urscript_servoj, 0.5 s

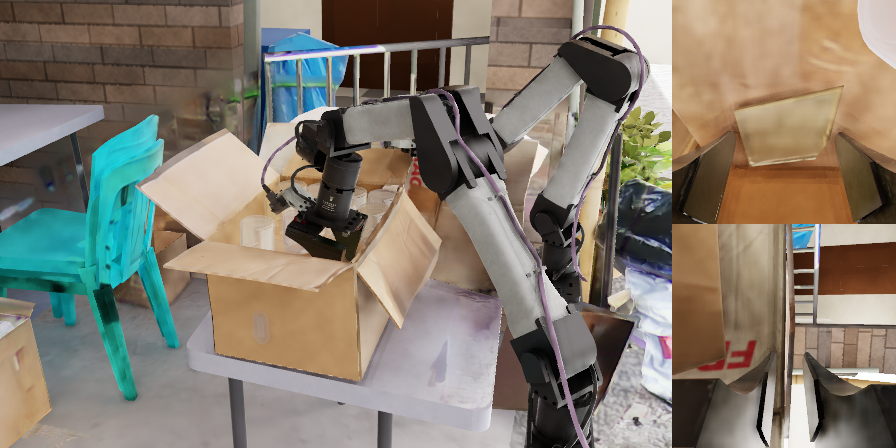R joints -23 73 24 41 25 -80, 288 -466 284, 66 -74 -12, 0 -16 99, 23. L joints -40 133 118 -63 -8 -36, 364 -72 148, 24 -1 -97, -6 -100 0, 87. Camera 72 996 693, 25 -89 -39, -96 -27 -1
servoj([-0.4091, 1.2691, 0.4166, 0.7165, 0.4300, -1.4037]) # right
rq_move(188) # right
servoj([-0.6994, 2.3275, 2.0568, -1.1063, -0.1426, -0.6285]) # left
rq_move(0) # left

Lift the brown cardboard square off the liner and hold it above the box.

servoj([-0.4437, 1.2866, 0.4296, 0.7183, 0.3915, -1.4065]) # right
rq_move(211) # right
servoj([-0.6984, 2.3266, 2.0430, -1.0955, -0.1425, -0.6284]) # left
